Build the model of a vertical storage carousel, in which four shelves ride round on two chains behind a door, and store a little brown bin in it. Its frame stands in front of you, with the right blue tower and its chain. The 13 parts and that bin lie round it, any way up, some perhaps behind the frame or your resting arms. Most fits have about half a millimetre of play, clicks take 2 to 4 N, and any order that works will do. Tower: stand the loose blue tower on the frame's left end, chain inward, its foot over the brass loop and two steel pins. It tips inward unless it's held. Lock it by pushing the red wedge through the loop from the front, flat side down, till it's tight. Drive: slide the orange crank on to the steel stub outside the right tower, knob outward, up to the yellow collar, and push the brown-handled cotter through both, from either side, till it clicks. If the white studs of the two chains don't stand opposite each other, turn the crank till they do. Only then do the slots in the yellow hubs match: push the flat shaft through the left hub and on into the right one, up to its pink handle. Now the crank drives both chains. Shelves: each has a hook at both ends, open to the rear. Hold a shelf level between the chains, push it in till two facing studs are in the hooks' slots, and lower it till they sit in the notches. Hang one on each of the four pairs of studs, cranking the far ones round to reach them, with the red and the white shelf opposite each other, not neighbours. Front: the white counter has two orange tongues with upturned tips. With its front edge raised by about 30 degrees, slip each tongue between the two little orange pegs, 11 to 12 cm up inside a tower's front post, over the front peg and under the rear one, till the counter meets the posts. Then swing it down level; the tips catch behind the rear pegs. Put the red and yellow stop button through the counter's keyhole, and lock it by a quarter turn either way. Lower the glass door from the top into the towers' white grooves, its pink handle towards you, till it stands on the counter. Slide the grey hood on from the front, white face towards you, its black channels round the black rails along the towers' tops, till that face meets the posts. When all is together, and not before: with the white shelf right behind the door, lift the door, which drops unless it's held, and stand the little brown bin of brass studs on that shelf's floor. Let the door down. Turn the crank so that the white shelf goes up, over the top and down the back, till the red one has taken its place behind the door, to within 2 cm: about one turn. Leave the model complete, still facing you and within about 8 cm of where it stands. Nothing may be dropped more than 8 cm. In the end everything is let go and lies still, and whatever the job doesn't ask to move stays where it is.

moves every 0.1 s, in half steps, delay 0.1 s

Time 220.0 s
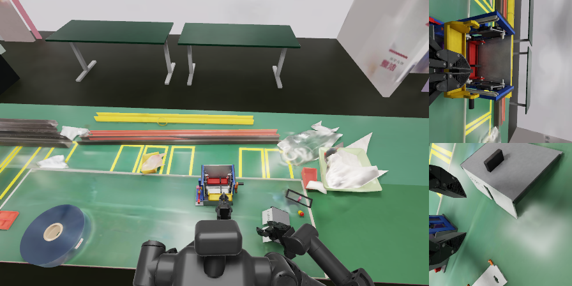C550 R570799341478586546410501456066e626725251 L513769379497527596600499504008e441778283

L502490501
hold
hold
hold
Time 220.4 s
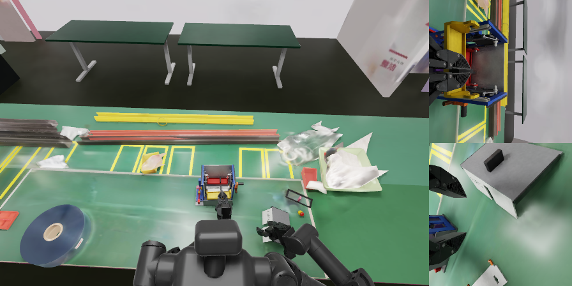C550 R570799341478586546410501456066e626725251 L513768379495526596600500505008e444778285

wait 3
L497500525
L497500549
L494498564
L495498560
L495498538
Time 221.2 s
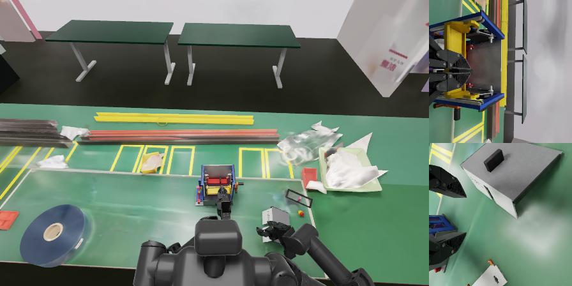C550 R570799341478586546410501456066e626725251 L513768390495526596600500505008e446778289

L497498532
L500500532
L496500534e491492533
L498500528e489492534
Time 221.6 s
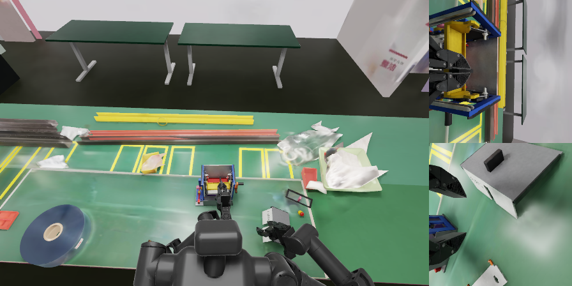C550 R570799341478586546410501456066e626725251 L513768395495527596600500505008e447777293

L496496524
L498498516
L498500516
L500500514
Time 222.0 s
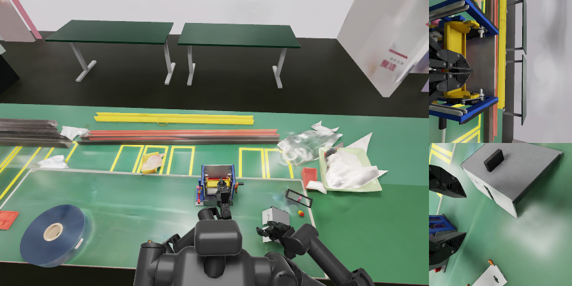C550 R570799341478586546410501456066e626725251 L512768399495526596600501505008e446776298

L499500512e487494522
L499500512e486492524
L498498513
L500500507
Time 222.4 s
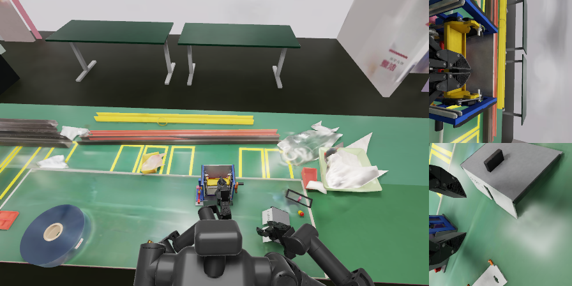C550 R570799341478586546410501456066e626725251 L512768401495526596600500505008e445775301

hold
hold
hold
L498500506500502497492
L499498512
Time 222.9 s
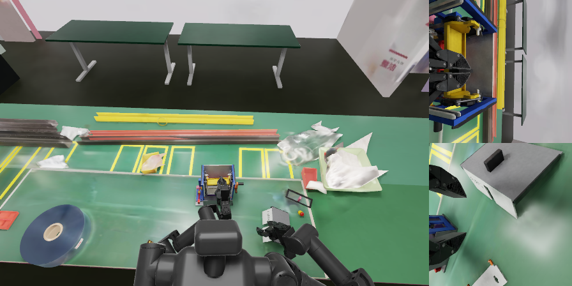C550 R570799341478586546410501456066e626725251 L513768402496527596600500504008e445774302

L495498514
L498498513
L501500513e488492521
L501498513e486490524
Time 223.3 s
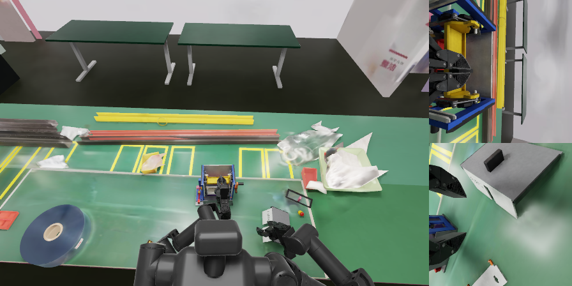C550 R570799341478586546410501456066e626725251 L512768404496527596600499504008e444774303

L497498515
L498500513
L499502512
L498500513
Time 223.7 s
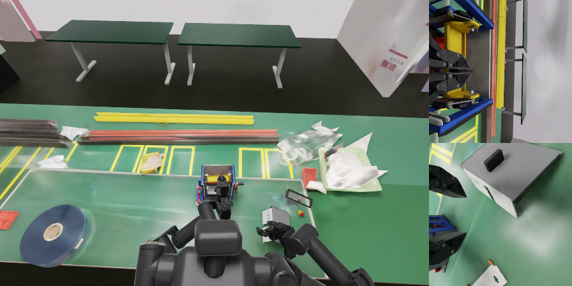C550 R570799341478586546410501456066e626725251 L512768407496526596600500504008e443773307

L500498514
L500498514e489492519
L499498509e488492516
L500500500
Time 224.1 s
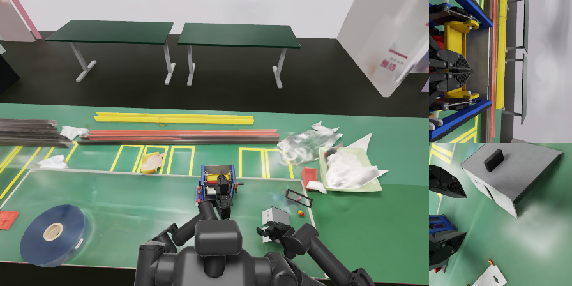C550 R570799341478586546410501456066e626725251 L512768409496527596600499504008e443772308

L500500500
hold
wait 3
L500506500
L500510500
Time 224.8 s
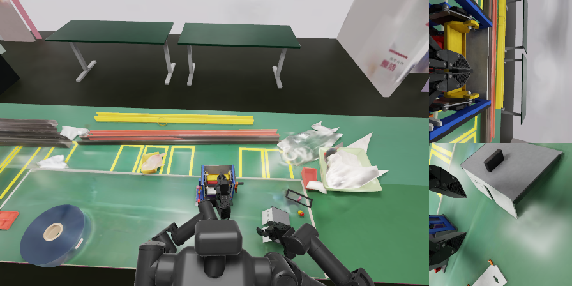C550 R570799341478586546410501456066e626725252 L512768409496526596600499505008e442771309

R470508501499504509523 L500512500
R442516503495506518523 L500512497
R429522504494506523518 L500510497
R458516504496504512507 L500506497e491496509
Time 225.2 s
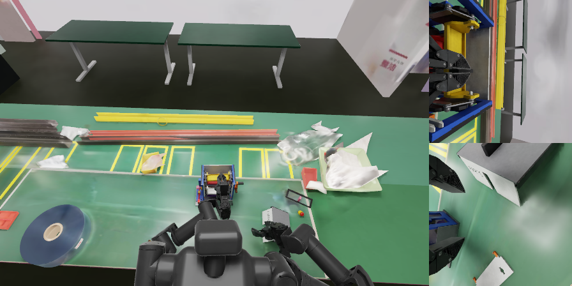C550 R560802342471584545409490460088e627725255 L512769409496526596600499504008e442771309

R455512495492498511500 L500504497500500500516e490494510
R439508496490496515500 L500502500499500502516
R429510497487494515500 L500502500499500502514
R455508498491496509500e513470561 L500502500500500500506
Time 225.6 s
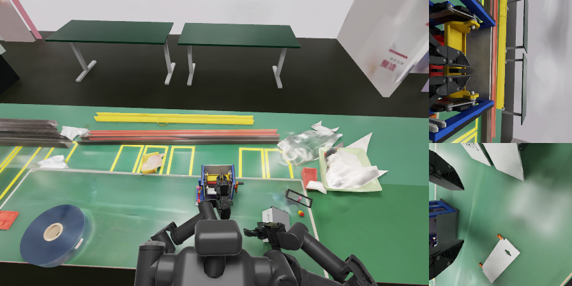C550 R550803341463584540411479459090e629724262 L512770409496527596600499504019e441771310

R460504494490492508500
R441500483484486513500
R444494490485486511500
R435490496486480510500 L502494472
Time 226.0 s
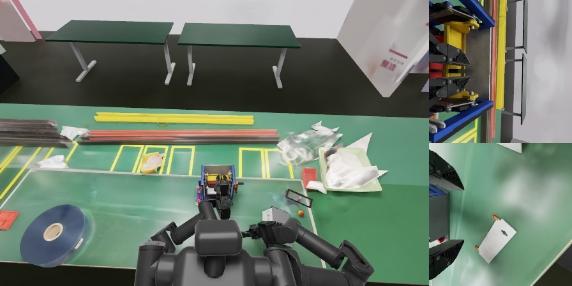C550 R538805337453584525417467456090e628726275 L512770409496526596600499504023e441771309

R430492492485474507500 L502486445
R447490502492480504500 L505488455
R454494499494478498500 L503490453
R449500486490470493500 L501484440
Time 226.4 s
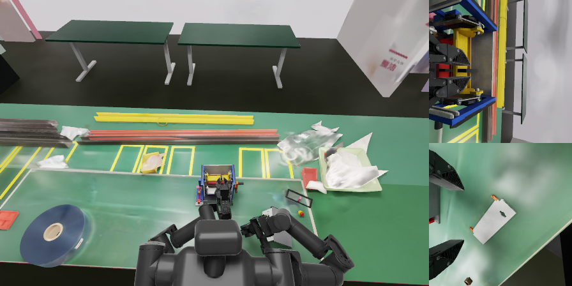C550 R528804334449585511424461447090e621739284 L512768401496526596600499505023e440772307

R457496495494478498500 L505488455
R467500501499484494500 L482474487507504500500e484508474
R469508493496480488500e467502572 L455458505514504500500e461504475
R459508488495476489500e461496580 L445454505516504499500
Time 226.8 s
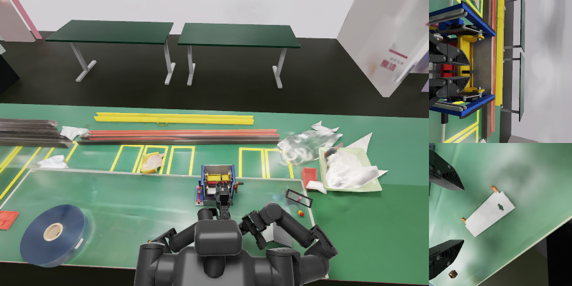C550 R521805331452588499431462438090e613745297 L511763395498523597600499503023e437773303

R473510496502478484500 L443454504514502500500
R478514497504478481500 L441452505514500500500
R477512494503480482500 L446456504513498499500e466500476
R482512497504480483500 L439470503507496497500e473504462
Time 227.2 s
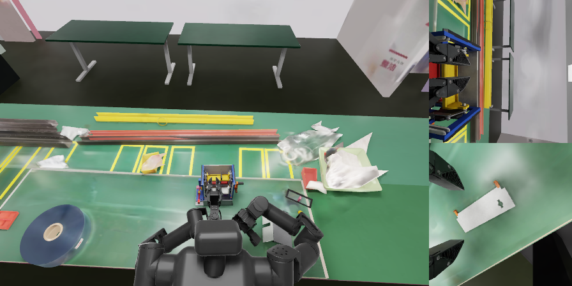C550 R514808329465593492438471427090e604745313 L498753396499512599600499501023e426772300

R488514499505480482500e462476561 L428486501502494494500
R490514500507480483500e464470558 L429490504502492494500
R493512503509480484500 L430496502500492493500
R493512503509478484500 L427502503499492492500e471498455
